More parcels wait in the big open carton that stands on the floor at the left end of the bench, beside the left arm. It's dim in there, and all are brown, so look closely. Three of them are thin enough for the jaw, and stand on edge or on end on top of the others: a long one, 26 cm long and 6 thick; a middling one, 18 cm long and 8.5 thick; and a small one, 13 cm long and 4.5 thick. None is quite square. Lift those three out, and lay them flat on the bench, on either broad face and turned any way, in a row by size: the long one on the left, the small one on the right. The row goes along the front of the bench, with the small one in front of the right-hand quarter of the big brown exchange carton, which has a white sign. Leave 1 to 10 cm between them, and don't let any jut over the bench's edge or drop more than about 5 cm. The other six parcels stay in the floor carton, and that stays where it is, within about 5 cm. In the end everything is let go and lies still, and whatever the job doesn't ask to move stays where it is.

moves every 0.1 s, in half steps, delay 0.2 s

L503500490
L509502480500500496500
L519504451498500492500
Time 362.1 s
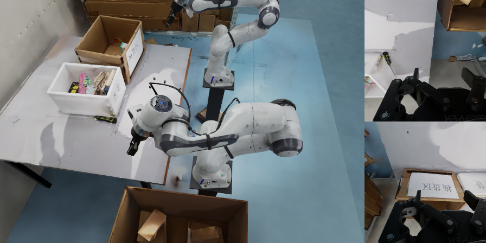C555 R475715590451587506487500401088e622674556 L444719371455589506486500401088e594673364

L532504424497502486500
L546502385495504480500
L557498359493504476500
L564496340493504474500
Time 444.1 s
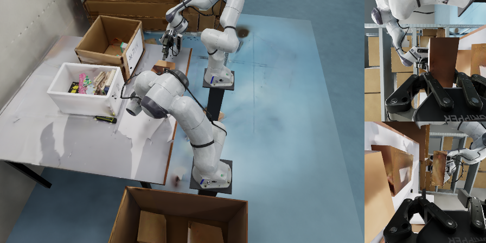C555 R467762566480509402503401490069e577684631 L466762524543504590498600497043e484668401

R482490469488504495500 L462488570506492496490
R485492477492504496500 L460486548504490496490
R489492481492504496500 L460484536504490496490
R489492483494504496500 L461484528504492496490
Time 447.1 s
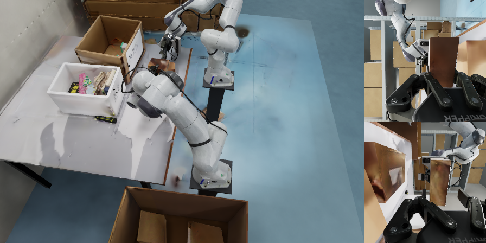C555 R464760560479502402500400498069e575690635 L461761539540499592501600500043e479676407

hold
hold
hold
hold
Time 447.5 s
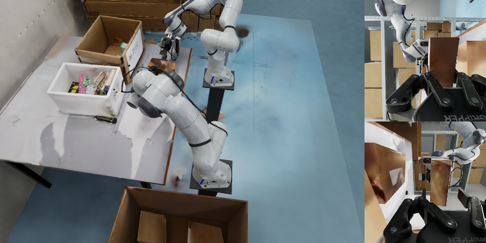C555 R464760560479503402500400497069e575689635 L462761539540500592501600500043e479676407

hold
R493500482
R488502467
R486502459498500500500
R482506455
R480506459498500500500
R478506465
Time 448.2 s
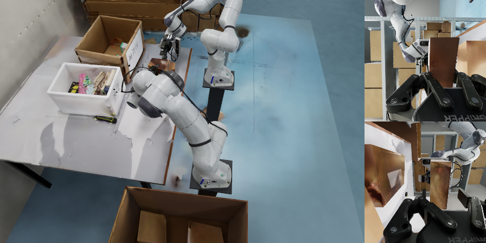C555 R465760556480502402500400498069e574689635 L462761539540500592501600500043e479676406

R476502469
R477502473496502502500
R479500473494502502500
R479498479494504502500
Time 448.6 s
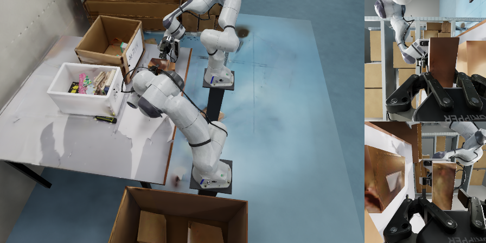C555 R464761552482503402498400497069e571689636 L462761539540500592501600500043e479676406

R479498479494504502500
R479498479494504504500
R481498483494504504500
R481496487494504504500
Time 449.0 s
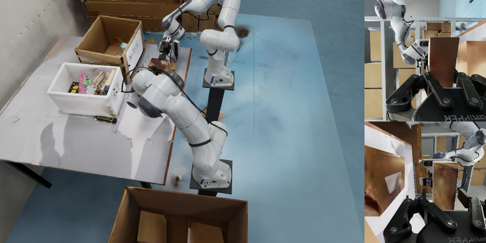C555 R463761550482503402497400497069e570689636 L462761539540500592501600500043e479676407

R481496489494504504500
R482496491496504504500
R482496491496504504500
R484496491496504504500
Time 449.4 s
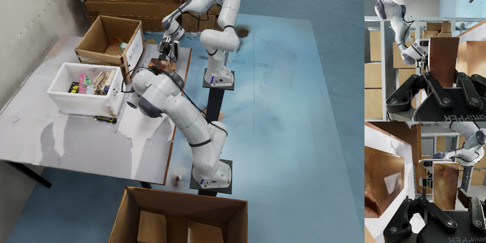C555 R463762549482503402497400497069e570690636 L462761539540500592501600500043e479676407

R488496493496502504500
R494498498
R498500502
R500504504
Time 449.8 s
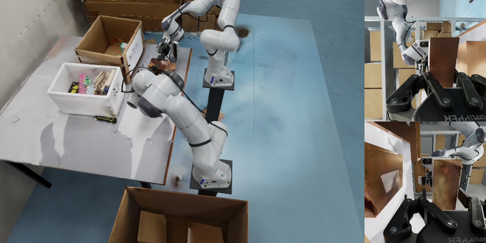C555 R461761547481501402498400499069e569693638 L462761539540500592501600500043e479676407

R502506506
R502506506
R502504506
R502504506
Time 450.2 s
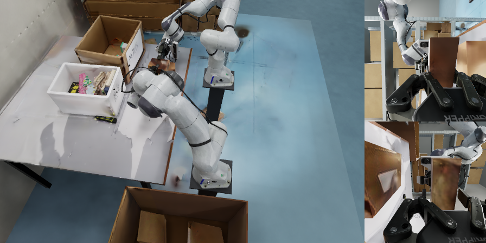C555 R461761547480500402499400500069e569694638 L462761539540500592501600500043e479676407

R502504504
R502502504
R502502502
R504502502
R504502500
R504502500
R504502500502498498460
R504502500502498498460
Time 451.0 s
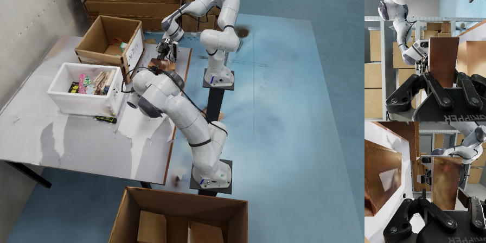C555 R460761548480500402500400500069e570694638 L462761539540500592501600500043e479676407

R504502500500498498460
R504502500500498500460
R502502498500500498460 L498498502500500500460
R502502498500500500460 L498498502500500500460
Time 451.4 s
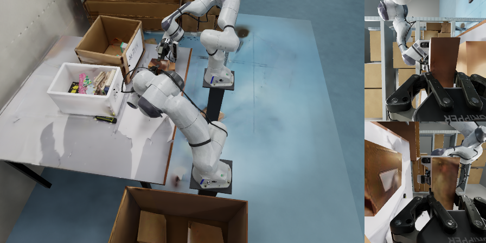C555 R461761548480501402499400499042e569694638 L462761539540500592501600500041e479676407

R502502498500500500460 L498498502500500500460
hold
hold
hold
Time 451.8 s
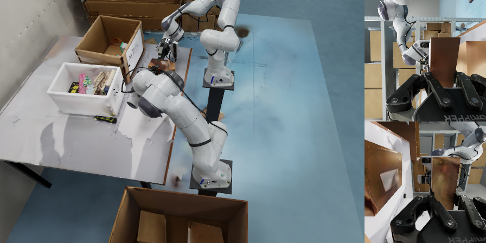C555 R461761548480501402499400499041e569693638 L462761539540500592501600500041e479676407

L498498502
L498498502500500500523
L498498502500500500523
L498498502500500500523
L498502502498498500517
R500496498 L502510496
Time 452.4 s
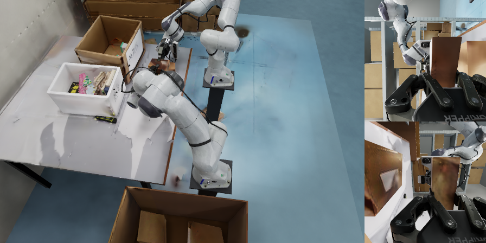C555 R461761548480501402499400499041e569693638 L462760539540499592500600501053e479676407

R500494498 L504514494
R500494498 L504512494
R500494498 L504512494
R498494498 L504512496
R498494500 L502508496
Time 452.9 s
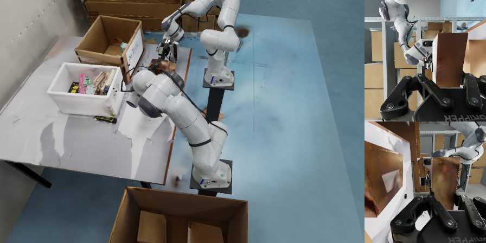C555 R461762548480501402499400499041e569693638 L461759539540499592500600501063e479676407

R498494500 L500504498
R498496502
R501496512 L495498490500500500525
R503498524 L493496482500500500525
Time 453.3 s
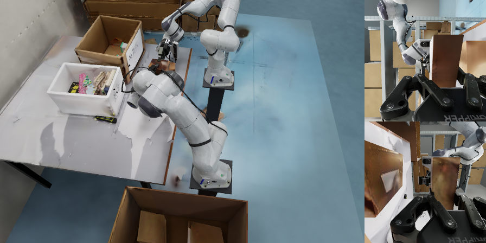C555 R461762547481501402499400499041e569693638 L462761539540500592501600500063e479676407

R509498556500500498490 L482492455500500500524
R514496585502498498490 L470488429500502500511
R523498629508492496490 L463476406
R528504661514488491490 L464464390
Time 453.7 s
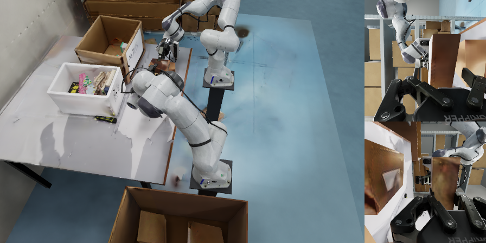C555 R462762550480502402501400498040e571693638 L460762537538500592501600499088e479675405

R531512681523484489490 L475458397500506502500
R532520687529480486490 L485456409500506502500
R532528685535476482490 L500462432498508502500
R531536681539474480490 L509470451498508502500
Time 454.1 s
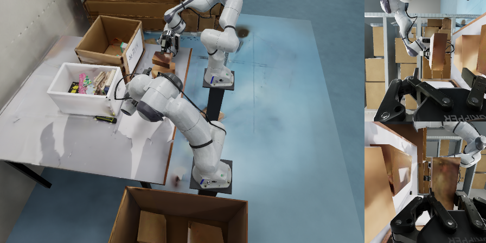C555 R466763571485510402501401490040e575690635 L452759525537499593501600501088e479672399

R527552673539476480490 L514480467498508502500
R523564667537478480490 L517486477498508500500
R518580645531482480490 L515488481500508500500
R515590625523484483490 L513488483500508500500
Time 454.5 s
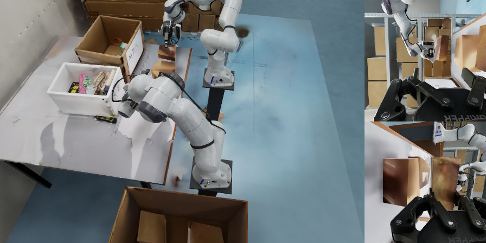C555 R472770597497530405498405470040e573687634 L450756519536499593501600500088e481669396

R509598592517488485490 L511488483500508500500
R503602564509490487490 L511488483500508500500
R498592536504494492490 L509490486500506502500
R493584520498496496490 L505492488
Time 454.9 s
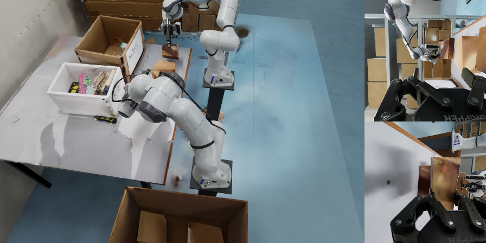C555 R476784615506545411494411454040e566690637 L451755519538499593501600500088e481668396

R489562515 L504496494
R489544513 L504498498
R489524515
R491512516
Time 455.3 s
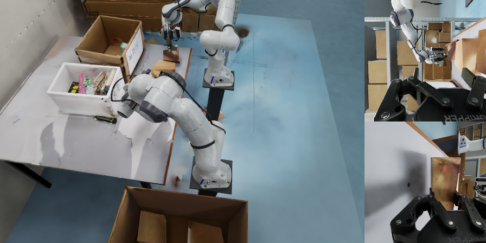C555 R476796617509546412493412453040e562697640 L452754517539500592500600500088e482667396

R493506516
R495504516
R495504514
R495504512
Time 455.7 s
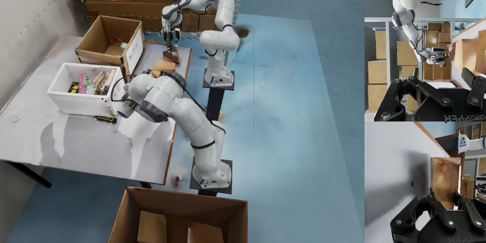C555 R476798617508545411493411454040e562700641 L452754517540500592500600500088e483667396

R497502510
R498500506
hold
hold
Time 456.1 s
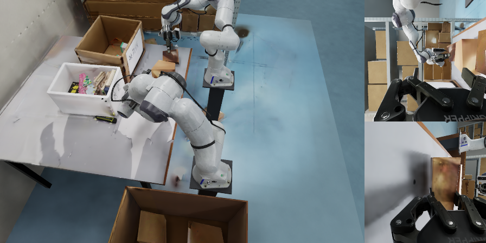C555 R475798618509546412493412453040e561700641 L452754517540500592500600500088e483667396

hold
hold
hold
hold
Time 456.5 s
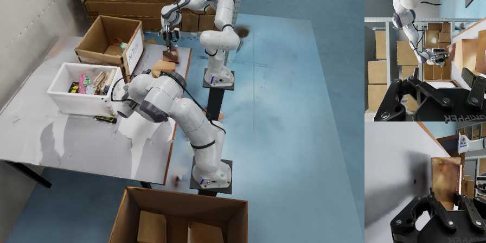C555 R475798619510545411493411454040e560701641 L452754517540500592500600500088e483667396

hold
R502504500
R502510500
R502514498
R502518498
R500516498500502500518
R496512498500502500518
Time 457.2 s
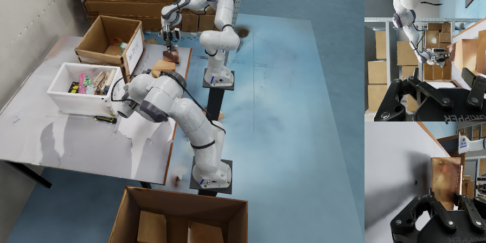C555 R476799619510545411493411454040e560702642 L452754517540500592500600500088e483667396

R494508500502502500518
R494506502502502500513
R494506502
R494506502
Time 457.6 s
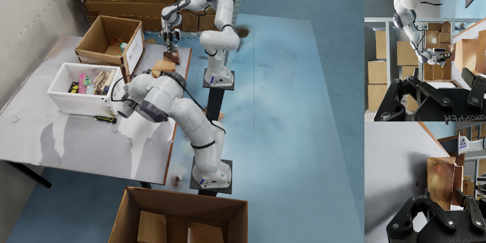C555 R476800618510545411493411455058e561702642 L452754517540500592500600500088e483667396

R494506502
R494506502
R494506500
R496504500
R498504498
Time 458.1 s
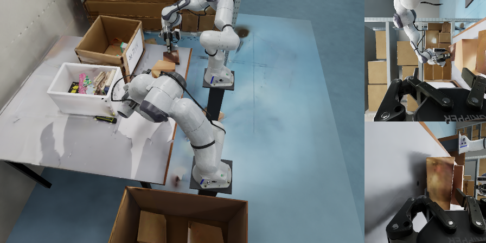C555 R476800619510545411493411454058e561702642 L452754517540500592500600500088e483667396

hold
R502502506
R505502514
R507502528
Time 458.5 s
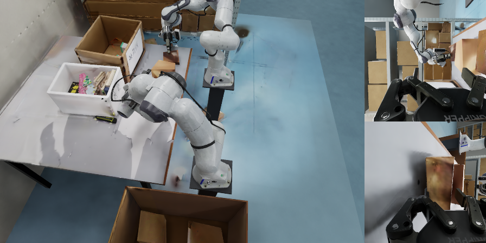C555 R475801619509545411493412454058e560703642 L452754517540500592500600500088e483667396

R510502542
R513496553
R515490563
R515478565
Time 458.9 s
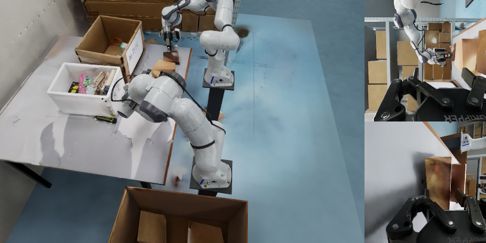C555 R476802622509547412492412453058e560703642 L452754517540500592500600500088e482667396

R513470565
R513446559
R511426554498494504500
R508398544498494504530
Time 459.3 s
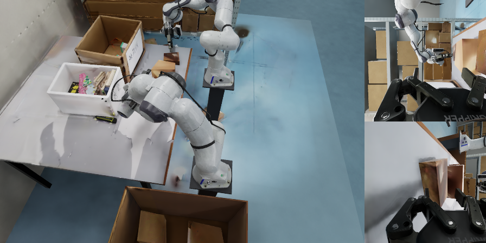C555 R477799632508546412490412453058e560705643 L452754517540499592500600500088e482667396

R508378536498496504530
R509402522500498502529
R511430509500500500517
R510458497498500500505
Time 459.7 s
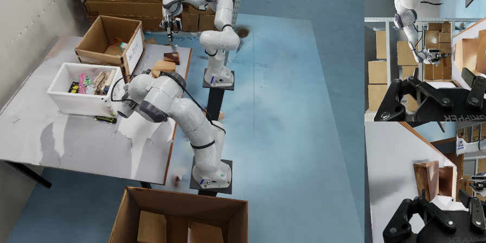C555 R478788639510546412492412453077e560704642 L452754517540499592500600500088e482667396

R509474489
R507478488494502500500
R507478488494502500500
R505480490
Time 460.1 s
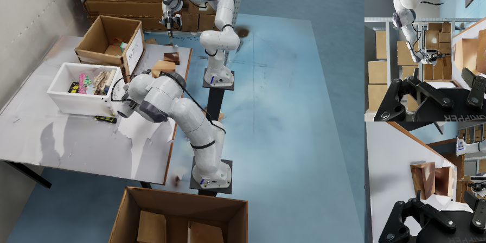C555 R478783641510548413493413452088e560701641 L452754517540499592500600500088e482667396

R506484492
R506488494
R504492494
R502496496
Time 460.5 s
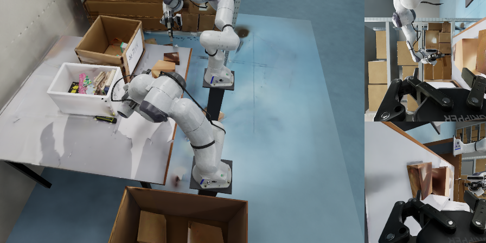C555 R479781640509545411492411454088e561701641 L452754517540499592500600500088e482667396

hold
hold
R496504500
R496504502
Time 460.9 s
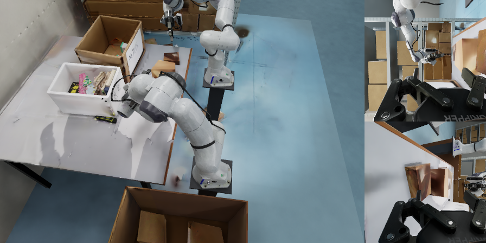C555 R479780639510545411492412454088e562699641 L452754517540500592500600500088e482667396

R496504502
R496504502
R496504502
R498504502
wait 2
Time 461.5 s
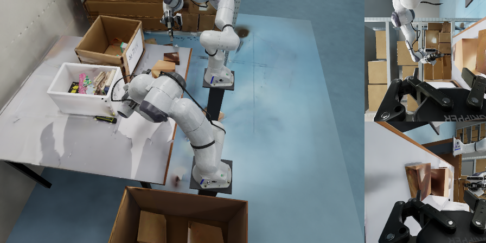C555 R479780639510546412492412454088e562699641 L452754517540500592500600500088e482667396

R500502496502496504465
R500502492502492508465
R499500480509482518465
R501498472515472525481
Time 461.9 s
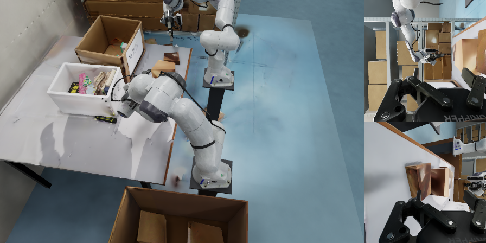C555 R479780639510546412492412454080e562699641 L452754517540500592500600500088e482667396

R506500460524460537500
R514500453532450544500
R519502449537444550500
R523502447539440552500
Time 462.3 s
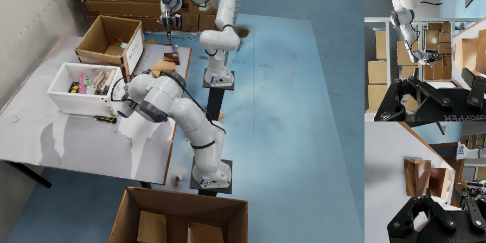C555 R476779634512551415509414450052e563697640 L452754517540500592500600500088e482667396

R525504449541440552500
R525508449541440552500
R523512451539440552500
R523514451539438552500
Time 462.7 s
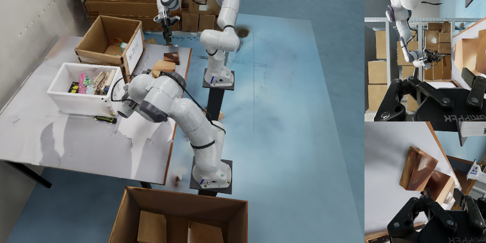C555 R475778625516567428544430444052e569690636 L452754517540500592500600500088e482667396

R519516451539438552500
R515518451539438554500
R513524451539440554500
R511530451537440554500
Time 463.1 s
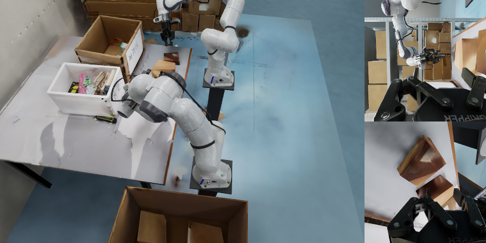C555 R476778616513583445574455451052e578685632 L452754517540500592500600500088e482667396

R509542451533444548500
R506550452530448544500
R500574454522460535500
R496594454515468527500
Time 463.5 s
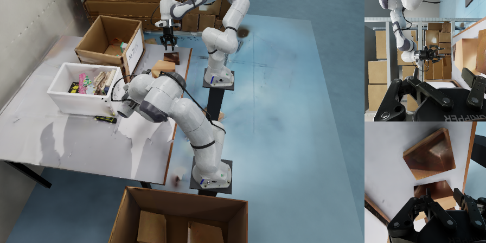C555 R477782607503593463593484467052e587683627 L452754517540500592500600500088e482667396

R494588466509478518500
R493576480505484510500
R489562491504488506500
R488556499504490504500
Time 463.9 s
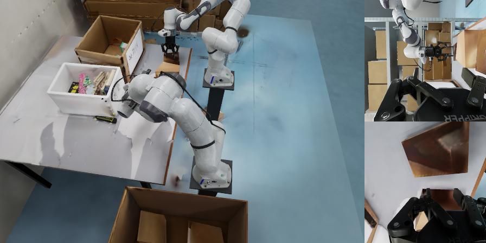C555 R477794599496595469598498478052e589684628 L452754517540500592500600500088e482667396

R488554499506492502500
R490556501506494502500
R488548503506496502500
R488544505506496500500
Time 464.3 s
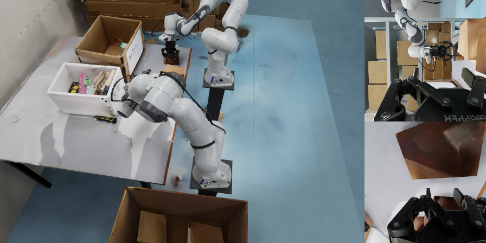C555 R477802596495595468598499481052e585686630 L452754517540500592500600500088e482667396

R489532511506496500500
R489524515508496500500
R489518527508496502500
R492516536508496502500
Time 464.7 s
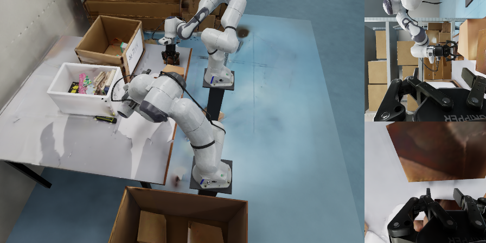C555 R477806594495595468598499481052e582687632 L452754517540500592500600500088e482667396

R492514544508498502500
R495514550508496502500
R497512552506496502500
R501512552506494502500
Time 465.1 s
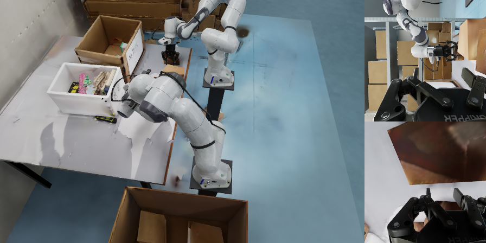C555 R477807596495595468598499480052e582687632 L452754517540500592500600500088e482667396

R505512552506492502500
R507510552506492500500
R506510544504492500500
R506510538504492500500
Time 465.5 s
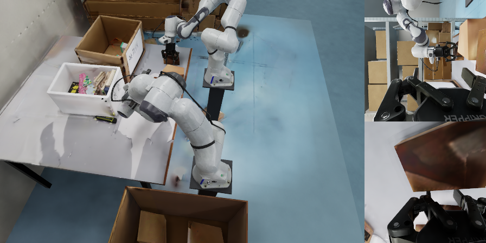C555 R476807600494595469598500479052e583687632 L452754517540500592500600500088e482667396

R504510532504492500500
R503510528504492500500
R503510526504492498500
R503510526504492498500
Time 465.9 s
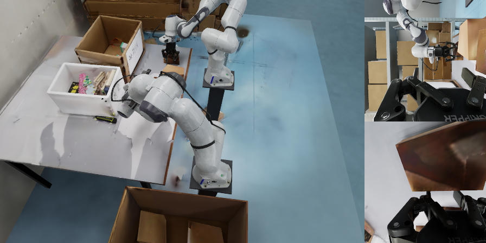C555 R477807601493595470598500479052e583687632 L452754517540500592500600500088e482667396

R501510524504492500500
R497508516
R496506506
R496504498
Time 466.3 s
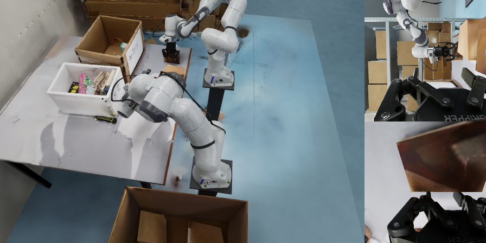C555 R478808604495596471598499482052e583688632 L452754517540500592500600500088e482667396

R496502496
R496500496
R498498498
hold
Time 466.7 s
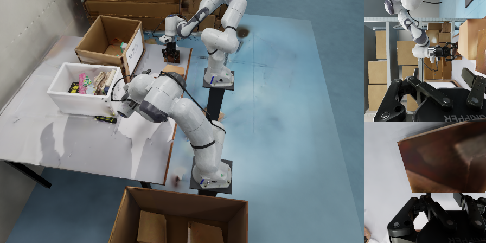C555 R477809605495596471599500483052e584690633 L452754517540500592500600500088e482667396

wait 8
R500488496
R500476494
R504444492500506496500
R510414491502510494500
